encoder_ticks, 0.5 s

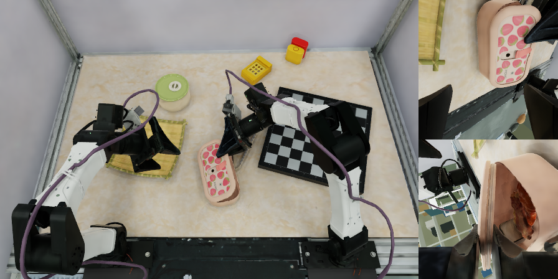R joints 27 122 79 -30 -63 23, 277 14 84, -29 86 -41, 7 -41 -91, 12. L joints -5 72 47 -38 38 -31, 239 168 137, 31 -64 -70, 16 -69 70, 86. Camera -160 15 960, 48 3 -88, 1 -100 -4
2356,3437,2951,1711,1327,2306,12,1991,2863,2584,1619,2475,1694,86

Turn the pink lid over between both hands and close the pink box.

2370,3435,2988,1645,1396,2297,25,1991,2863,2584,1619,2475,1694,86
